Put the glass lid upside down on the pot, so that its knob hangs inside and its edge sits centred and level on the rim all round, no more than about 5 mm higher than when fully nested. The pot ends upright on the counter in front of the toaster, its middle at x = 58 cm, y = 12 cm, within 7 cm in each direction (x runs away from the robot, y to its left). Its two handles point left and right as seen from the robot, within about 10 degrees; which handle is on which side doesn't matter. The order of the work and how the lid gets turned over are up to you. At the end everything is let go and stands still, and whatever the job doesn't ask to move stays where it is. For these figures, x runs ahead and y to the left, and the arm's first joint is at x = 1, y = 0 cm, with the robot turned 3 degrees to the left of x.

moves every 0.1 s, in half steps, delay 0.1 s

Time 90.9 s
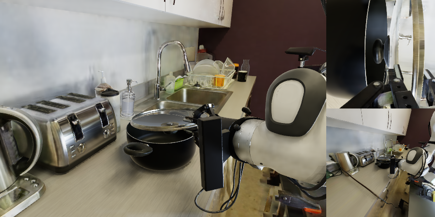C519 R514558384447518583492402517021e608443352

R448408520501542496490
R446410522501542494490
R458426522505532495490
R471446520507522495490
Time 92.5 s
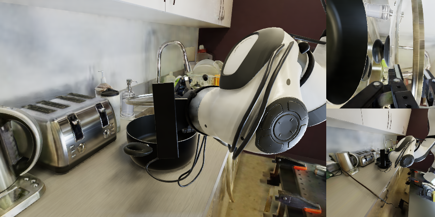C519 R506543387470521593493402520021e605444351

R504498503
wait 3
R505520493502498500490
R508542487504498501490
R511564479506498503490
R510580475507500505490
R510586473507500505490
R508586473509502505490
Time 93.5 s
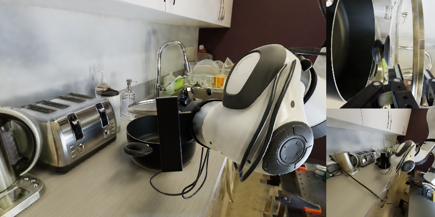C519 R507551385469519593493402518021e602446348

R504574476509502505490
R497564477509502507490
R495542483505502507490
R496530489505502507490
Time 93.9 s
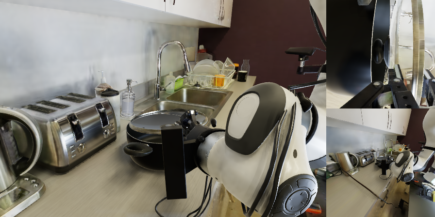C519 R509562382468516594493401515021e595452342

R497524493503502507490
R499522496501502506490
R500524498501502506490
R500526498
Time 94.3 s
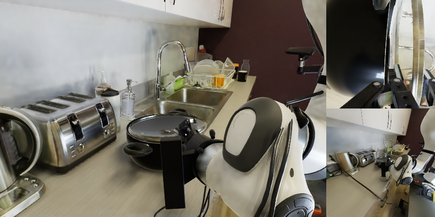C519 R508566381468515594493401514021e592455340

R500526498
R498522498
R498518498
R498512498
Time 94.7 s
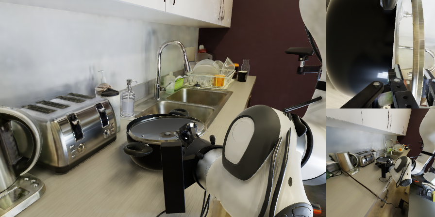C519 R508568381468514594494401513021e590457338

R500510498
R500508498499502504525
R502508498499502504525
R500506498499502504525
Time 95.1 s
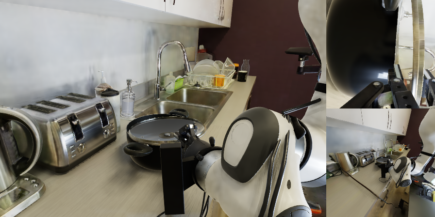C519 R508569381468514594494401513024e590457338

R500508498500502502518
R502516498498500500506
R504518501
R504516503
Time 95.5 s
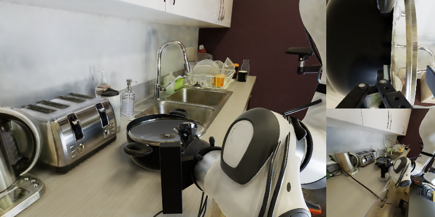C519 R508568380469513594496401512045e590458337

R502512502
R500508500
R498504500
hold
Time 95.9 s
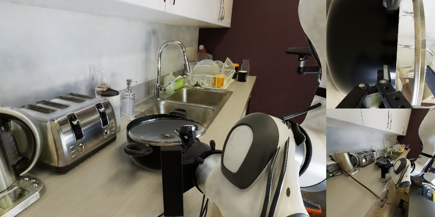C519 R509570381469513594496401512045e589459337

hold
R503498494
R506498489
R506496487
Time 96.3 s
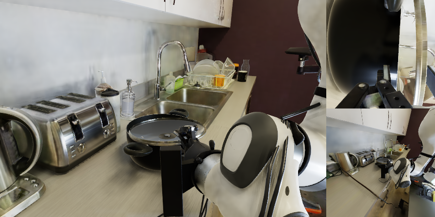C519 R508570381469513594496401513045e589459336

R506496485
R504496488
R504494490
R503494494
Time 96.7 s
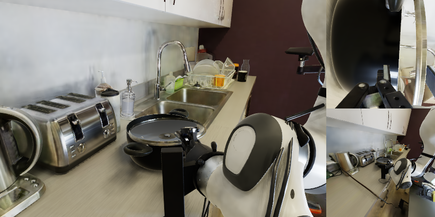C519 R509570379469514594496401513045e590459336

R505494497
R505494497
R505494497
R504494499
R504494499
R504494501
R504494501
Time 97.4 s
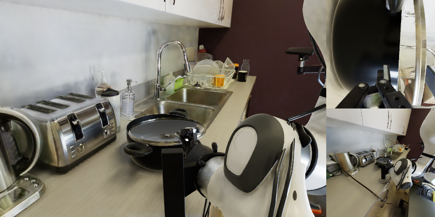C519 R509570378468514594496401513045e590459336

R502496502
R502496502
R501498504
hold
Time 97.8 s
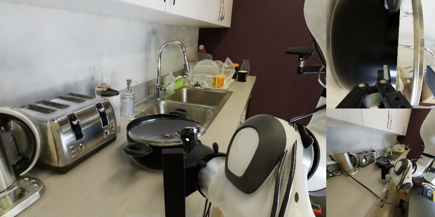C519 R509570378469513594496401513045e590459336

hold
hold
hold
hold
hold
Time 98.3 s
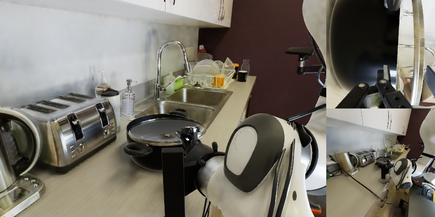C519 R509570378469513594496401513045e590459336

hold
hold
hold
hold
R502502500500500500460
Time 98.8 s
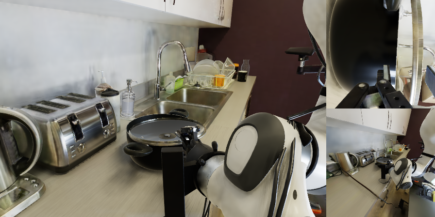C519 R509569378469514594496401513045e590458336

R502500500500500500460
R500500500500500500460
R500500500500500500469
R500506498498500500482
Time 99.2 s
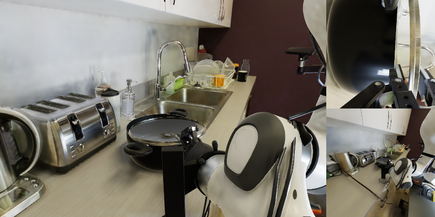C519 R509569379469513594496401512018e590458336

R500506498498500500482
R500506498498500500482
R500506498
R500506498
R500506498
R500506498
R500482498
R500458498
R498436500
R497414504
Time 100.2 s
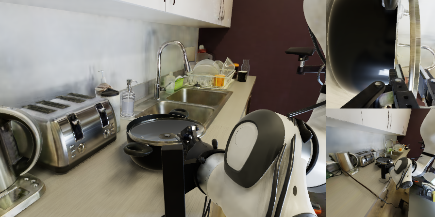C519 R509569378469515594495401514018e591457337

R496396516500500500490
R494386527
R492384541500500502490
R488386551500500502490
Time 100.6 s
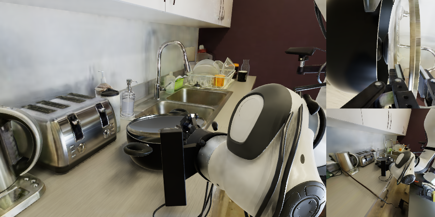C519 R509561378469519593494402518018e596452342

R483390556500500500490
R479390557502498500490
R481408544506496503490
R481428529508496503490
